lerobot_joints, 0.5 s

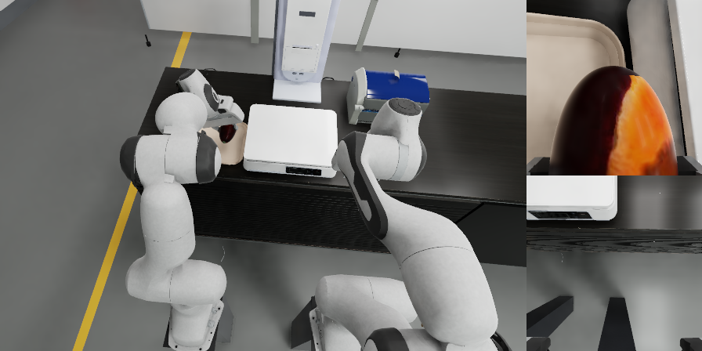R joints 1 -43 -1 -146 1 104 44, 331 -243 310, 1 2 -100, 2 -100 -2, 78. L joints 0 25 4 -103 -31 121 74, 639 220 113, -2 -43 -90, -12 -90 43, 62. Camera -169 25 1041, 54 3 -84, 9 -100 3
{"right_j1.pos": 0.9, "right_j2.pos": -42.5, "right_j3.pos": -1.0, "right_j4.pos": -145.7, "right_j5.pos": 0.7, "right_j6.pos": 103.8, "right_j7.pos": 44.1, "right_grip.pos": 100, "left_j1.pos": 0.3, "left_j2.pos": 24.7, "left_j3.pos": 3.8, "left_j4.pos": -103.1, "left_j5.pos": -31.5, "left_j6.pos": 120.8, "left_j7.pos": 74.0, "left_grip.pos": 80}

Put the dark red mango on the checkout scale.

{"right_j1.pos": 0.9, "right_j2.pos": -42.5, "right_j3.pos": -1.0, "right_j4.pos": -145.7, "right_j5.pos": 0.7, "right_j6.pos": 103.8, "right_j7.pos": 44.1, "right_grip.pos": 100, "left_j1.pos": -2.1, "left_j2.pos": 20.2, "left_j3.pos": 4.4, "left_j4.pos": -100.4, "left_j5.pos": -27.6, "left_j6.pos": 114.2, "left_j7.pos": 66.3, "left_grip.pos": 74}
